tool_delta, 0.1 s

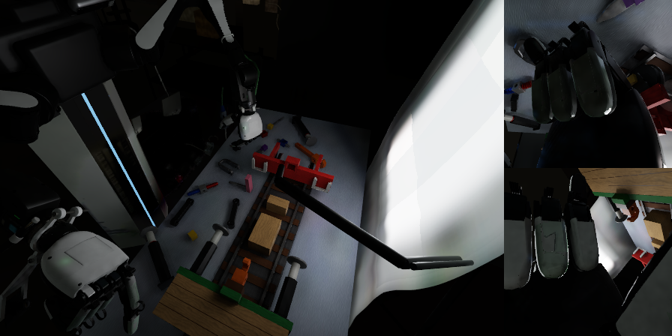R -250 449 88, 18 98 -9, -91 20 35, 95, tips 35 127 69, 35 6 77, 23 74 8, 39 72 -5, 53 72 -17. L -90 579 723, -82 57 -6, 53 73 -44, 62, tips 28 -115 74, 29 -28 78, 20 -74 9, 32 -73 -5, 47 -73 -20. Camera 679, 0 73 68, 100 0 0

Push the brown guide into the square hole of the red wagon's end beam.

R500500500 L504493506508497484497t500500500i500501500
